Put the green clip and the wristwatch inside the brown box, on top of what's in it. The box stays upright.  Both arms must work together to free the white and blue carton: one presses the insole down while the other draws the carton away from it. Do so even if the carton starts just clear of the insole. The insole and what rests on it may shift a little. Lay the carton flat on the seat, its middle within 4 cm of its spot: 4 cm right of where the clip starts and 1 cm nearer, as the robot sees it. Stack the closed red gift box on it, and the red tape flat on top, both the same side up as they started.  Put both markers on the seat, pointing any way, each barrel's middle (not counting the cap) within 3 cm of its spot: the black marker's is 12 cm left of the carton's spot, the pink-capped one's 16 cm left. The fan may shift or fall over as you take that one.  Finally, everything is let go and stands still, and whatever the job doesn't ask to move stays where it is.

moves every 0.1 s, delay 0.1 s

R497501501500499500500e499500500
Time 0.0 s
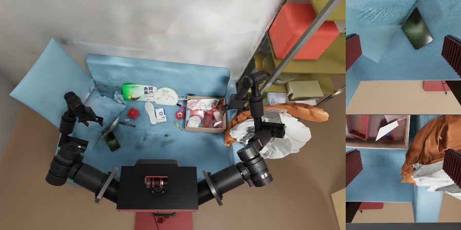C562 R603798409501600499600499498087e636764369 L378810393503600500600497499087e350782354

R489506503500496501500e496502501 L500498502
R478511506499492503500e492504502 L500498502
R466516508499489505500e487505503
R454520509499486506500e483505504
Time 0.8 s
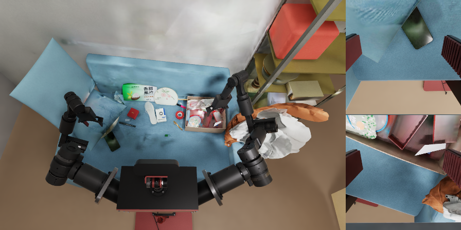C562 R571811416489599496593512535087e625766373 L378810393503600500600497499087e350782354

R420531495501476507500e470501508
R420533490501475506500e469500508
R421534485502474505500e468497508
R424534481503474504500e468496508
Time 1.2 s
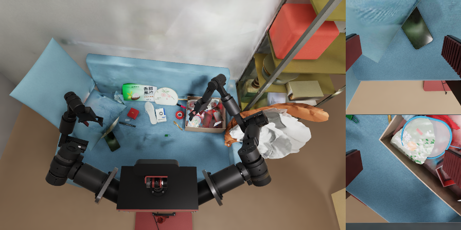C562 R539824414482598493573518566087e614765376 L378810393503600500600497499087e350782354

R429534478504475503500e468494507
R435535477506475503500e470493507
R443535477507475502500e472491506
R452533478507477500500e472490506
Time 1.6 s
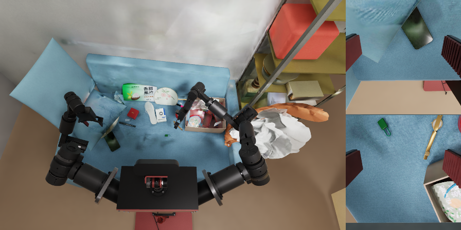C562 R513838406480598494544514588087e602762379 L378810393503600500600497499087e350782354

R460531482507479500500e473489505
R467529485507480500500e477490504
R474526488507482499500e479490503
R480522491507485499500e482491503
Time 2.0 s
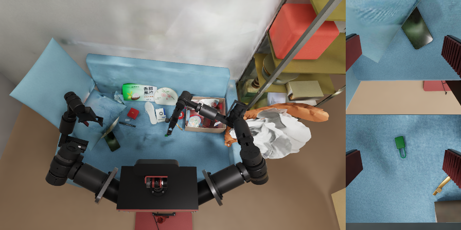C562 R499849402482598499518504598087e593758381 L378810393503600500600497499087e350782354

R485517494506487499500e486493502
R490513495504490499500e490495501
R493508496503495500500e494497500
R497504496e498499500
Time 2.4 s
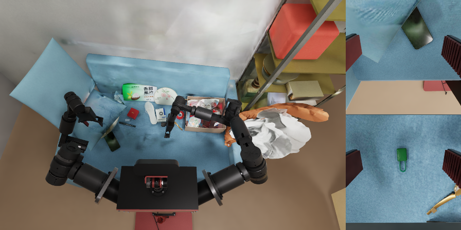C562 R495854401483598503505498600087e589756382 L378810393503600500600497499087e350782354

R499502496
R498501497
R498501497
R499502497
R499501498
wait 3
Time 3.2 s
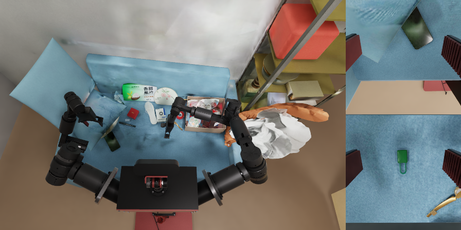C562 R494855400483598504505497600087e588755382 L378810393503600500600497499087e351782354

hold
L501501500e500500500
L504503502499498500500e502500501
L509506503498495501500e505500504
L515509505498493501500e508500506
L519511506497491502500e510500507
L522514507497489503500e513499509
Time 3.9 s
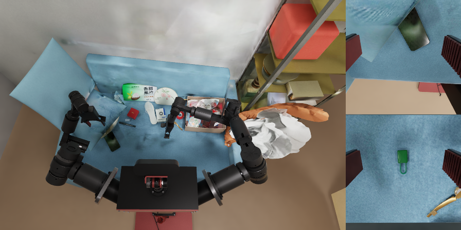C562 R494855400483598504505497600087e588755382 L383813395501600497599499510087e353782356

L526517508497488504500e515499510
L528519508497487505500e517498511
L530520509497486506500e519498512
L530522509498484507500e521497513
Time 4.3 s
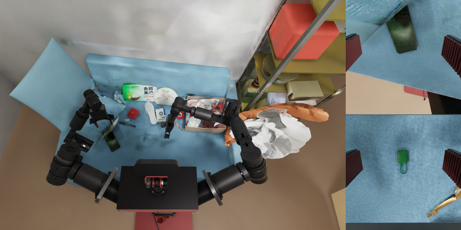C562 R494855400483598504505497600087e588755382 L394821398495600493595508531087e360782360

L530523509499483508500e522497512
L529524509501483509500e523496512
L528525510503483510500e524496512
L526525510504483511500e525495511
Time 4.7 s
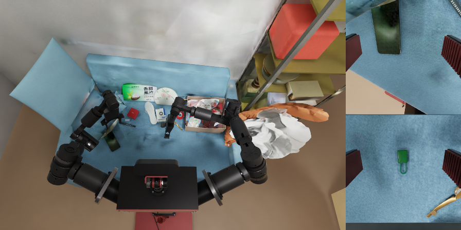C562 R494855400483598504505497600087e588755382 L406831402484598491581518556087e369780365

L524524510506483511500e525494511
L521522512508483511500e525494510
L518521513509484511500e525494509
L516519514510484510500e525493508
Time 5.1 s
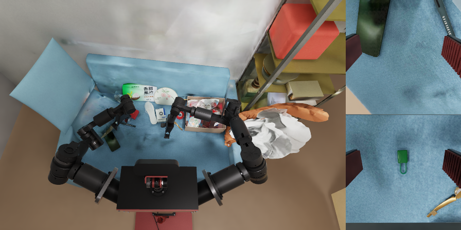C562 R494855400483598504505497600087e588755382 L414840407470595496559522577087e379778369

L513517515512485509500e523493507
L511514516512487509500e522493506
L509512516512488508500e521493505
L507509516513489507500e519494504
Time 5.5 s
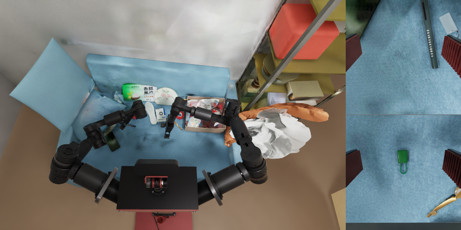C562 R494855400483598504505497600087e588755382 L419846413458591505538513592087e387775371

L505507516512491506500e516495503
L504505514510493505500e514495503
L503503512508494503500e511496502
L502502509506496502500e508498501
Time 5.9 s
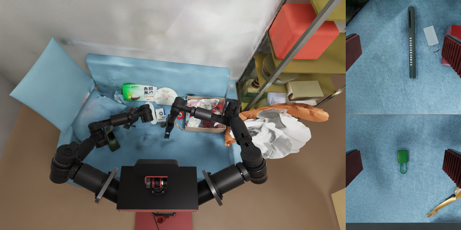C562 R494855400483598504505497600087e588755382 L420849419451586513526501597087e393773372

L502501505504498501500e505499500
L501500502e502499500
hold
hold
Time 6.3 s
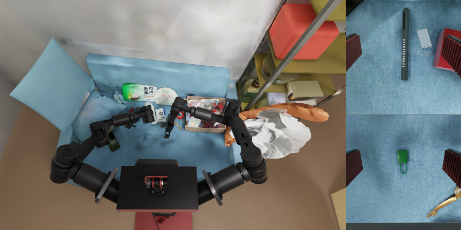C562 R494855400483598504505497600087e588755382 L420849420450585515524498597087e394773373

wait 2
R501505500500499498460 L503506500499500499460
R502510500500498495460 L504512501499501497460
R502512499500498495460 L504513501499501496460
R500507499500499497479 L502509500499500497474
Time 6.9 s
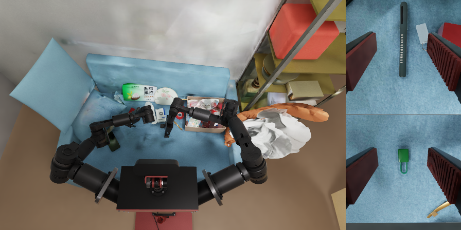C562 R495858400487599503502497600038e584756381 L422852421453587515525497597040e394774372

R501507499500499497500 L502508500499500497493
R501507500500499496500 L503509500499500497500
R501508500500499496500 L503509500499500497500
R500507500500499497500 L503509500499501497500
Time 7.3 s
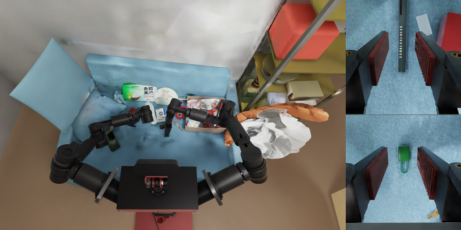C562 R495861400492600503501497600035e580756380 L424855421457589514525497597032e392775372

R500506499500500497500 L502508500499501497500
R500506499500500497500 L502507500
R500505499 L502506500499500498500
R501504500499499498500 L502506500
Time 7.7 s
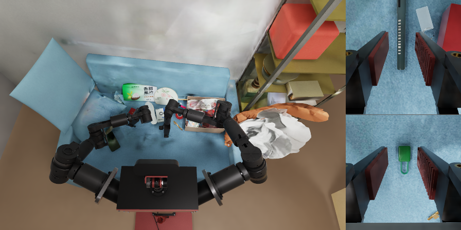C562 R495863400496600503500497600035e576756379 L425858421460591513526497596032e391775371

R501503500 L501505500499500498500
R500504500 L500504500
R499504500 L499504500e501504496
R500504500 L499504500e502504496
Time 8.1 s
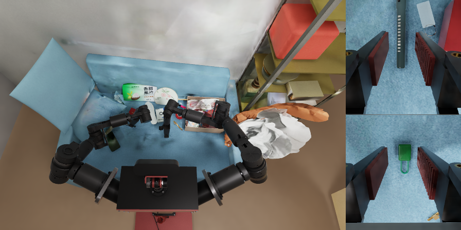C562 R496864400497600502499498600035e574757379 L425860421462592512526498597032e391776371

R500504499 L499504499
R500504500 L499503500
R500503500 L499503500
R500503500 L499503500
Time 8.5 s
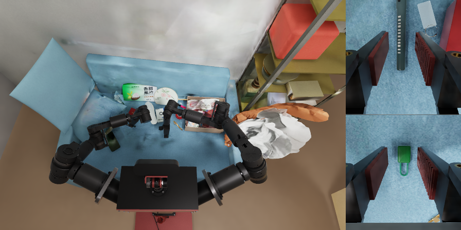C562 R496866400497600502499498600035e574757378 L425861421462592512526498597032e391777370

R500503500 L499502501
R500502499500500499500 L499502500
R500502500 L499503500
R499503500 L499503500
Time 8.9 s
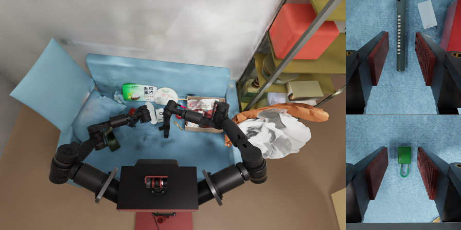C562 R495867400498600502499498600035e573757378 L424862421462592512526498597032e391777370

R501503500 L500502500
R500502500 L500502501
R500502500 L499503500
R500503500 L499502500
